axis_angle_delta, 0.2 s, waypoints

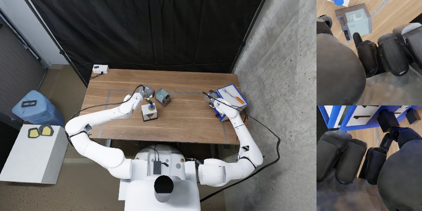R 592 -386 156, 26 -59 -77, -92 -40 0, 0, tips -48 -161 220, -48 -165 219, -27 -140 130, -8 -146 122, 9 -152 116. L 531 98 251, -1 0 -100, 100 -8 -1, 43, tips -63 146 219, -64 199 219, -28 152 127, -8 157 118, 9 162 111. Camera -86 39 1314, 47 1 -88, 3 -100 1

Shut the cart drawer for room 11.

right position: 0.3 -0.7 0.0; rotation: -0.45 0.01 -0.90 0.2; index: 0.0 0.0 0.0
left rotation: -0.18 -0.96 0.19 0.1; gripper: 4.4; thumb: 0.0 0.1 0.0; index: 0.0 -0.1 0.0
